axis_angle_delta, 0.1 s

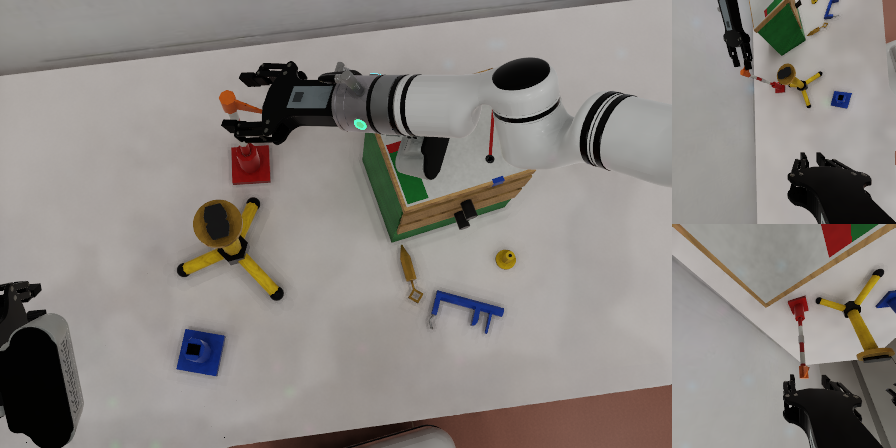R 519 38 225, 42 75 -51, -87 50 1, 53. L 344 295 233, 52 -8 -85, -84 12 -53, 22. Camera 171 13 935, 25 -6 -97, -23 -97 0

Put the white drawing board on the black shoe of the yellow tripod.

right position: -0.4 -2.9 0.8; rotation: -0.09 0.22 -0.97 4.7; gripper: 5.4
left position: 0.0 0.0 0.0; rotation: 0.21 0.22 0.95 0.1
